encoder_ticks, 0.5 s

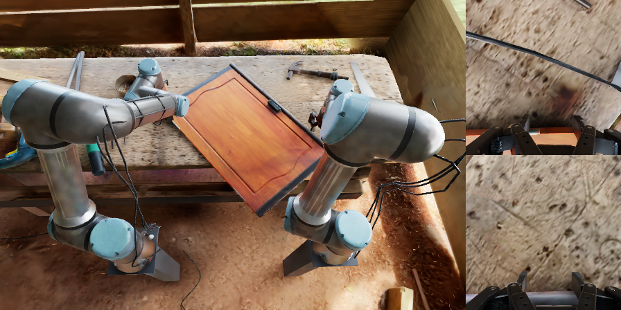R joints 69 -77 128 -141 -90 -146, 464 -393 16, 1 0 -100, -81 -58 0, 66. L joints 70 -64 108 -134 -90 34, 580 288 17, 1 0 -100, 82 58 1, 66. Camera -194 25 1074, 47 -3 -88, -4 -100 1
2836,1168,3502,444,1023,387,66,2841,1319,3272,528,1025,2439,66

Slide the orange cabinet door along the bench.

2837,1155,3519,441,1028,403,65,2847,1328,3254,537,1026,2462,66
